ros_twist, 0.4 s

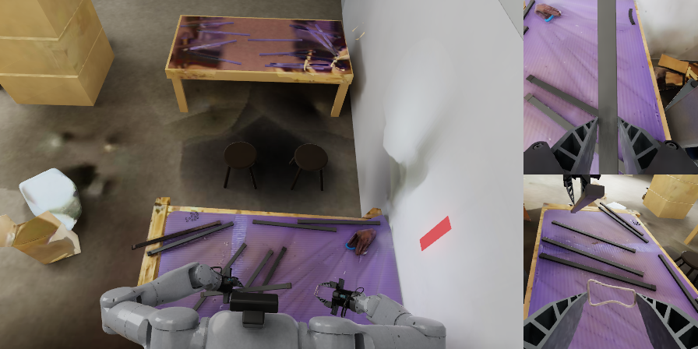R 245 -267 266, 36 76 -55, 93 -29 21, 46. L 244 64 218, 2 -67 -74, -100 -2 0, 20. Camera -83 -2 1643, 55 0 -84, 4 -100 3

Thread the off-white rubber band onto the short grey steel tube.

right_twist: {linear: {x: 0.011, y: 0.202, z: 0.122}, angular: {x: 0.18, y: -0.10, z: 0.13}}
right_gripper: {position: 0.035}
left_twist: {linear: {x: 0.000, y: 0.000, z: 0.000}, angular: {x: 0.00, y: 0.00, z: 0.00}}
left_gripper: {position: 0.000}
